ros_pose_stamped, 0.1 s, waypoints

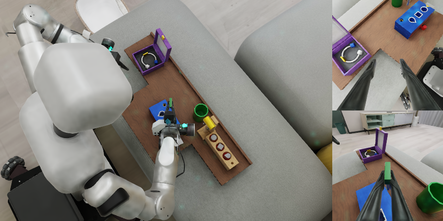R 289 -7 167, 55 82 -18, 83 -55 4, 8. L 212 176 164, 52 -57 -64, -74 -67 0, 41. Camera 101 -280 1145, 16 26 -95, 85 -53 0
right_pose: {position: {x: 0.2890, y: -0.0068, z: 0.1672}, orientation: {x: -0.670, y: -0.376, z: -0.571, w: 0.288}}
right_gripper: {position: 0.0076}
left_pose: {position: {x: 0.2123, y: 0.1765, z: 0.1641}, orientation: {x: 0.829, y: -0.366, z: 0.387, w: 0.171}}
left_gripper: {position: 0.0408}

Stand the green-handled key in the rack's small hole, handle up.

right_pose: {position: {x: 0.3033, y: -0.0898, z: 0.1732}, orientation: {x: -0.688, y: -0.315, z: -0.608, w: 0.241}}
right_gripper: {position: 0.0000}
left_pose: {position: {x: 0.2125, y: 0.1755, z: 0.1642}, orientation: {x: 0.828, y: -0.368, z: 0.387, w: 0.171}}
left_gripper: {position: 0.0412}
